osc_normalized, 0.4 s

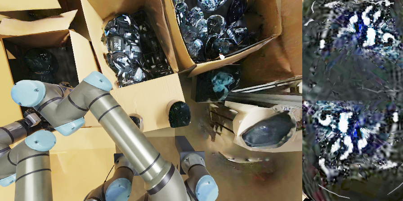R 478 423 446, -12 12 -99, 82 58 -2, 88. L 393 543 449, 18 -25 -95, -81 -58 -1, 88. Camera 530 49 1089, -13 -1 -99, -3 -100 1

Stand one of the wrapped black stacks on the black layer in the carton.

[-0.017, 0.149, -0.011, 0.000, 0.000, 0.000, -1.00, -0.016, 0.145, -0.008, 0.000, 0.000, 0.000, -1.00]
